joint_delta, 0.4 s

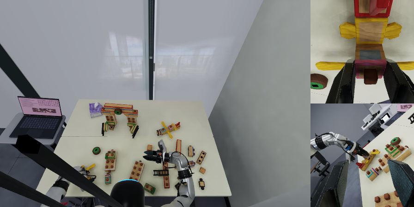R joints -44 -41 7 10 70 56 54, 300 -45 194, 14 99 2, 76 -9 -64, 49. L joints -60 99 -69 4 33 -39 -45, 246 327 48, 23 16 -96, -57 82 0, 31. Camera -62 -68 1000, 68 -4 -73, -3 -100 2

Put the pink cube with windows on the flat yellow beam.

R500500500500500500500501 L502498498498502504501469
